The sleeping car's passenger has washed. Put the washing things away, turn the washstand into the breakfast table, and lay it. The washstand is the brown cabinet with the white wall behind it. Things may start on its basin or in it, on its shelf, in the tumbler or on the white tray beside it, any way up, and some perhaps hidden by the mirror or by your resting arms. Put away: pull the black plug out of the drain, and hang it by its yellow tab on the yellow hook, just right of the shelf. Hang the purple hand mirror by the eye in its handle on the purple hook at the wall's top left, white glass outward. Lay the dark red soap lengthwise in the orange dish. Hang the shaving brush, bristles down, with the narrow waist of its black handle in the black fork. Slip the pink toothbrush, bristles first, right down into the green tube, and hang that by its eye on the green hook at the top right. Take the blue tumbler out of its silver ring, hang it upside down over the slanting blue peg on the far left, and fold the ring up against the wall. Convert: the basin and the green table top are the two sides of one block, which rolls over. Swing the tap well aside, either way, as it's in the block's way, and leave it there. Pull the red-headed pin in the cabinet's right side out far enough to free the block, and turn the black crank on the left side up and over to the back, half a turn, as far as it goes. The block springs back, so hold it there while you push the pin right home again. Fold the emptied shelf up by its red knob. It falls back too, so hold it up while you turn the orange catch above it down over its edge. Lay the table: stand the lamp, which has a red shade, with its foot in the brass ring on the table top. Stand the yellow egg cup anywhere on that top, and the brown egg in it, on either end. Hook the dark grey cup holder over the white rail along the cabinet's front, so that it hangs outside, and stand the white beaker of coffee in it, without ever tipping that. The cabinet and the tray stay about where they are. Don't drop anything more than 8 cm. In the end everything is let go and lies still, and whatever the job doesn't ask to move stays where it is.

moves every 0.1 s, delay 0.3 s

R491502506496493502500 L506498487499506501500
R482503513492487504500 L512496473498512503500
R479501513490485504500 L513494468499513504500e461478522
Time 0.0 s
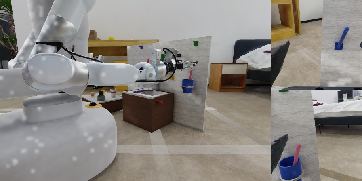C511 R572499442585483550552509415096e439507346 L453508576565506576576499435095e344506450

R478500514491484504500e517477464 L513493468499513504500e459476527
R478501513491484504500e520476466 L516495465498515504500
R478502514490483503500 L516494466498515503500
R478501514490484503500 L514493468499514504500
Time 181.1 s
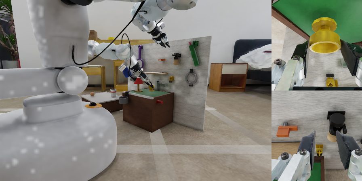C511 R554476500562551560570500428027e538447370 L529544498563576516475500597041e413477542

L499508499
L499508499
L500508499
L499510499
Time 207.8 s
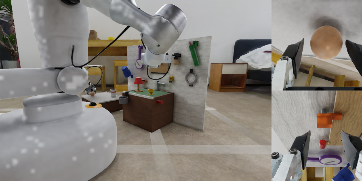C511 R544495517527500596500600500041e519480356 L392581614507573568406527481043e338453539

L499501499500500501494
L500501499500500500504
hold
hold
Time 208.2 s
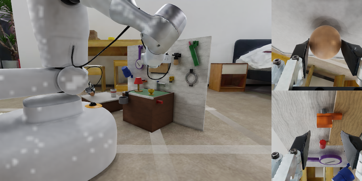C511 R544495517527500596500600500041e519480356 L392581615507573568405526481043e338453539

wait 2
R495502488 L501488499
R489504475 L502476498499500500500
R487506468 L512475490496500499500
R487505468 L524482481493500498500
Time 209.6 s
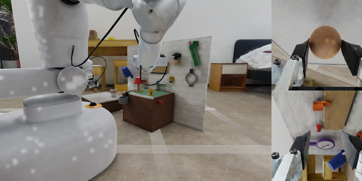C511 R533499491527500596500600500041e513467335 L408570597510586550407525474043e336444540

R487508468 L527487479492501497500
R487507468 L528487478492500497500
R492505480 L529487478492500497500
R497504492 L529488477492500497500
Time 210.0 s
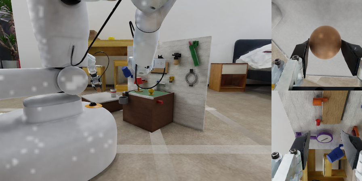C511 R528501479527499596500600501041e510459329 L417566587512591538408525471043e337444540

L528488478492500498500
L527487477492501498500
L528487478492501497500
L527488478492500497500e505516500
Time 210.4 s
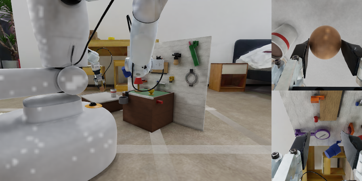C511 R526502474527500596500600500041e510455326 L427562578514595527409523467043e339447541

L528488478492500497500e506518500
L527488477492500497500
L526488477492500497500
L527487478492500497500
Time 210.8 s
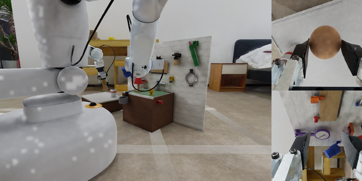C511 R526502474527500596500600500041e510454326 L438558568517597515409522464043e342452542

L527487478492500497500
L527488479492500497500
L526488480492499498500
L526488480492499498500
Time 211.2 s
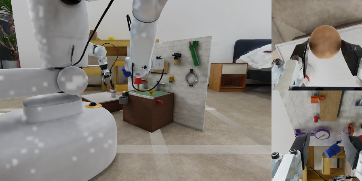C511 R526502474527500596500600500041e510454326 L448553557521598502410520462043e346458543

L526488479492500497500
L525489479492500497500
L525489480492499497500
L525488480492499498500
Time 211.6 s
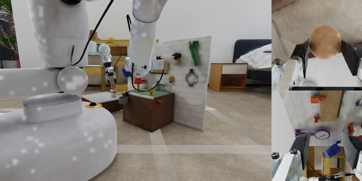C511 R526502474527500596500600500041e510454326 L457550549523597492410518459043e351464544

L525488479492499498500
L526488479492500497500
L525489479492500498500
L525489480492499498500e519503505
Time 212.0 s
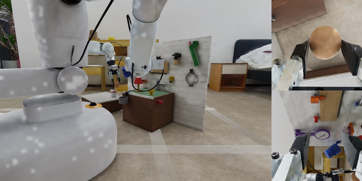C511 R526502474527500596500600500041e510454326 L466546539526595480411515457043e358469544

L526489479492499497500e518501505
L524490480493500498500
L525490478492500498500
L525490479491499498500
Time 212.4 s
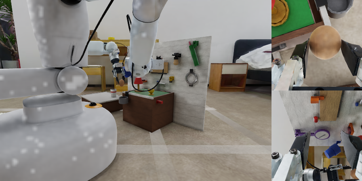C511 R526502474527500596500600500041e510454326 L477541529529590468412512454043e365473545

L526491480492499498500e520503503
L527491481492500498500e522500504
L527492482493500499500
L527494482493499499500
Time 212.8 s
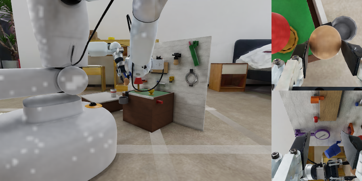C511 R526502474527500596500600500041e510454326 L487537519532585458412509453043e373476545

L528494482493499498500
L529495483493500498500
L532495485493500498500e527502499
L532496486494499498500e527500500
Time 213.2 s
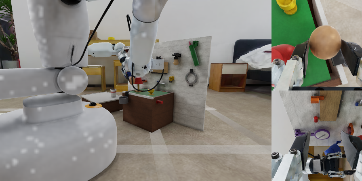C511 R526502474527500596500600500041e510454326 L498534511533579449413506452043e382478545

L531500490495499499500
L532500488495500499500
L520500495
L517500496497499500500
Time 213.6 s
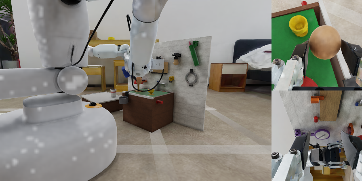C511 R526502474527500596500600500041e510454326 L510533504536573441413504451043e393481544

L520500496497499500500
L521499493497500499500e519496499
L512500498e510493503
L509502501499500500500
